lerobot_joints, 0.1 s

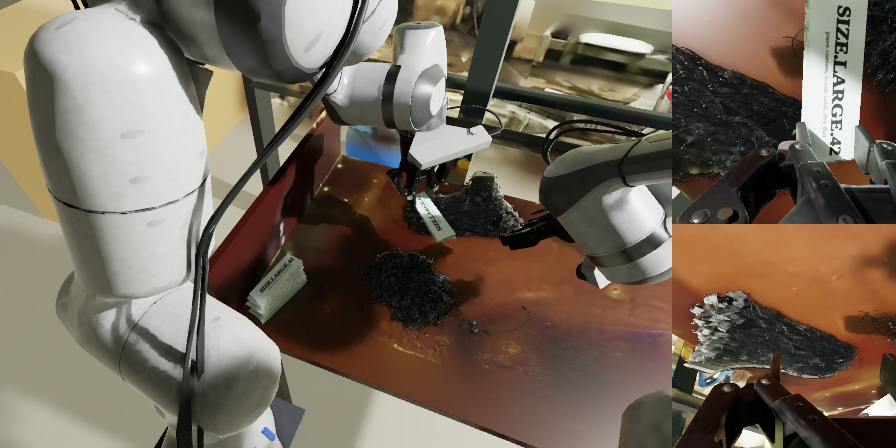R joints 101 -25 -92 -155 26 181 -76, 484 -111 127, 34 45 -83, -79 61 0, 73. L joints -9 13 -6 -127 -15 140 -47, 516 82 116, -6 -18 -98, -67 73 -9, 35. Camera -119 12 731, 61 25 -75, 37 -93 -1
{"right_j1.pos": 101.4, "right_j2.pos": -25.2, "right_j3.pos": -91.8, "right_j4.pos": -155.1, "right_j5.pos": 26.1, "right_j6.pos": 181.2, "right_j7.pos": -75.7, "right_grip.pos": 83, "left_j1.pos": -8.9, "left_j2.pos": 12.9, "left_j3.pos": -6.1, "left_j4.pos": -127.5, "left_j5.pos": -14.9, "left_j6.pos": 139.7, "left_j7.pos": -46.7, "left_grip.pos": 40}

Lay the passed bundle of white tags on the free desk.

{"right_j1.pos": 101.4, "right_j2.pos": -25.2, "right_j3.pos": -91.8, "right_j4.pos": -155.1, "right_j5.pos": 26.1, "right_j6.pos": 181.2, "right_j7.pos": -75.7, "right_grip.pos": 82, "left_j1.pos": -13.1, "left_j2.pos": 21.4, "left_j3.pos": -4.9, "left_j4.pos": -115.4, "left_j5.pos": -9.4, "left_j6.pos": 134.2, "left_j7.pos": -59.5, "left_grip.pos": 0}
